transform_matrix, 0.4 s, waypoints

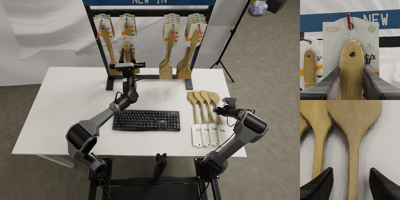R 359 -446 35, 54 18 -82, 3 -98 -20, 44. L 443 131 473, 93 8 37, 9 -100 -2, 27. Camera -146 24 1016, 51 0 -86, 0 -100 0
right matrix: 0.840 0.027 0.541 0.359 -0.084 -0.980 0.179 -0.446 0.536 -0.196 -0.821 0.035; gripper: 0.044
left matrix: -0.366 0.089 0.926 0.443 -0.048 -0.996 0.076 0.131 0.929 -0.017 0.369 0.473; gripper: 0.027

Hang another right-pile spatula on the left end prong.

right matrix: 0.839 0.035 0.543 0.360 -0.087 -0.976 0.198 -0.443 0.537 -0.214 -0.816 0.030
left matrix: -0.361 0.097 0.927 0.446 -0.054 -0.995 0.083 0.132 0.931 -0.020 0.365 0.472; gripper: 0.000
